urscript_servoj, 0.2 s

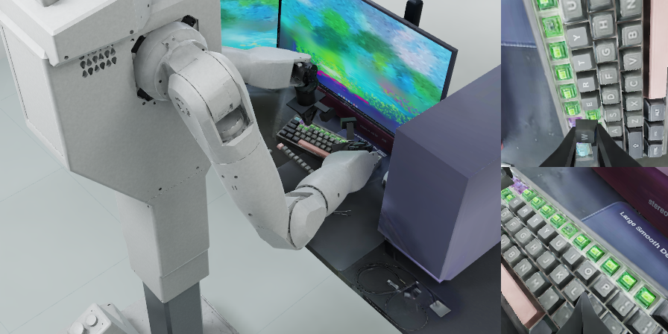R joints -14 -16 29 66 2 -13 37, 613 -44 37, 42 66 -62, 84 -54 -1, 0. L joints 28 21 -47 -72 -49 34 68, 608 108 63, 16 0 -99, -99 -4 -16, 16. Torso joints -170. Base. Camera -638 -1107 1563, 46 55 -70, 77 -64 0
servoj([-0.2432, -0.2856, 0.5009, 1.1554, 0.0303, -0.2351, 0.6540]) # right
rq_move(255) # right
servoj([0.4880, 0.3674, -0.8135, -1.2487, -0.8474, 0.5953, 1.1950]) # left
rq_move(208) # left
set_torso([-0.170])
set_base([0.000, 0.000, 0.0000])

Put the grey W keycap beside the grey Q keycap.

servoj([-0.2403, -0.2769, 0.5066, 1.1504, 0.0445, -0.2666, 0.6268]) # right
servoj([0.4854, 0.3722, -0.8135, -1.2636, -0.8473, 0.6123, 1.2018]) # left
rq_move(255) # left
